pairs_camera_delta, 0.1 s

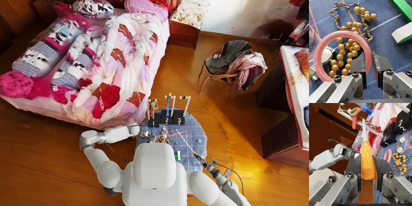R 300 381 1187, -69 -58 44, 40 19 89, 18. L 38 352 1432, 67 49 55, -38 87 -32, 10. Camera 1442, -1 -53 -84

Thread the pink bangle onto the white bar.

R: position x=+0 y=+0 z=+0 grip=-18 | L: position x=-4 y=-30 z=-50 rotation rx=-5.0 ry=+0.1 rz=-5.3 grip=-10
